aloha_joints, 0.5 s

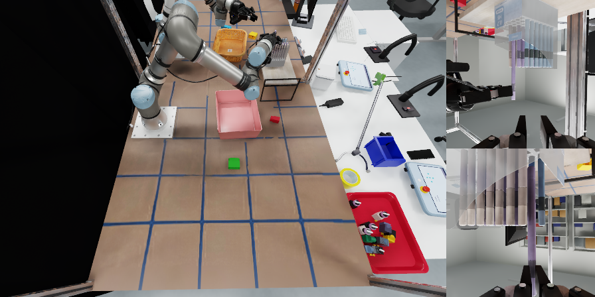R joints 89 -54 92 -198 -27 161, 717 -8 341, 44 88 -16, -90 44 0, 7. L joints -77 -111 -122 43 31 -172, 617 148 350, 70 -71 -9, 71 70 0, 17. Camera 420 -1111 979, 0 49 -87, 100 -1 -1
[-1.337, -1.942, -2.121, 0.757, 0.550, -2.996, 0.19, 1.556, -0.935, 1.600, -3.455, -0.476, 2.814, 0.08]

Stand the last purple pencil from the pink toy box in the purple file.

[-1.337, -1.943, -2.121, 0.757, 0.550, -2.996, 0.20, 1.552, -0.892, 1.608, -3.506, -0.474, 2.813, 0.00]
